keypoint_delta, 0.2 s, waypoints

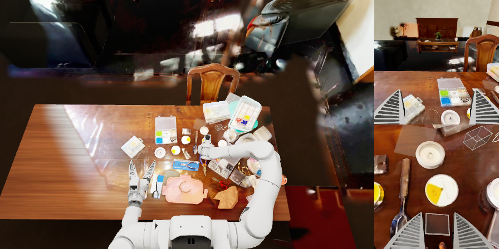R 142 1392 466, 5 93 36, 99 0 -13, 51. L -237 1137 294, 1 35 94, 100 -1 -1, 119. Camera 1415, 1 91 42, 100 -1 0

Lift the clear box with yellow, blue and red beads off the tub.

R499488500496500502505500501 L500500500504500500495500500
